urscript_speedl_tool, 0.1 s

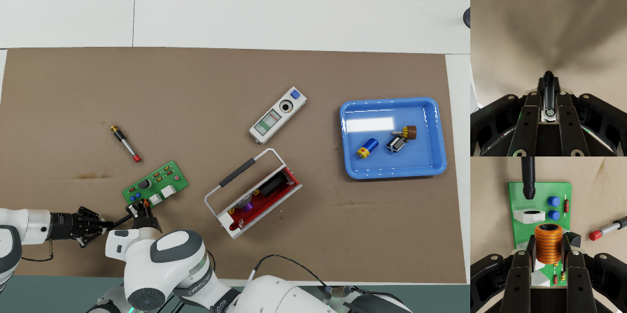R -286 799 -64, -34 82 46, -44 -57 70, 28. L -404 823 -129, 64 76 -11, -45 49 74, 13. Camera 867, 0 99 11, 100 0 0

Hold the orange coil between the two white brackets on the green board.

speedl(in_tool([-0.002, -0.024, 0.035, 0.00, -0.04, 0.06]), a=5) # right
rq_move(255) # right
speedl(in_tool([0.000, 0.000, 0.000, 0.00, 0.00, 0.00]), a=5) # left
rq_move(255) # left
